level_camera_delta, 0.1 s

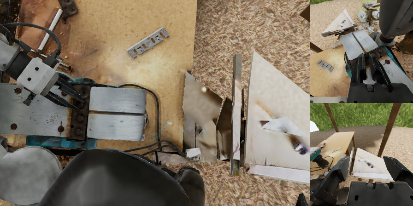R 281 530 -76, 4 26 96, 100 4 -5, 80. L -149 590 98, 74 48 -47, -53 0 -85, 11. Camera 761, 0 99 16, 100 0 0

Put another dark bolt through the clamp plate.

R500500500 L500503500500500500489
